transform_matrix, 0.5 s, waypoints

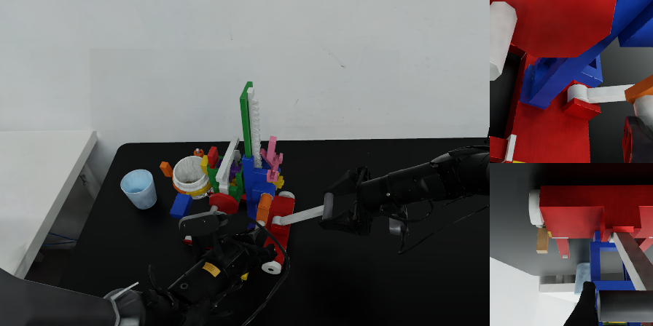R 356 -119 135, 20 74 -64, -97 26 0, 68. L 294 23 152, 75 -51 -42, -23 -79 56, 15. Camera 20 25 635, 68 3 -73, -1 -100 -4
right matrix: -0.171 -0.965 0.199 0.356 -0.616 0.262 0.743 -0.119 -0.769 0.005 -0.639 0.135; gripper: 0.068
left matrix: 0.617 -0.229 0.753 0.294 0.328 -0.795 -0.511 0.023 0.715 0.562 -0.416 0.152; gripper: 0.015

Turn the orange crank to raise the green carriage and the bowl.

right matrix: -0.174 -0.964 0.199 0.356 -0.616 0.264 0.742 -0.119 -0.768 0.006 -0.640 0.135; gripper: 0.027
left matrix: 0.622 -0.221 0.751 0.293 0.329 -0.796 -0.508 0.017 0.710 0.563 -0.422 0.149; gripper: 0.010
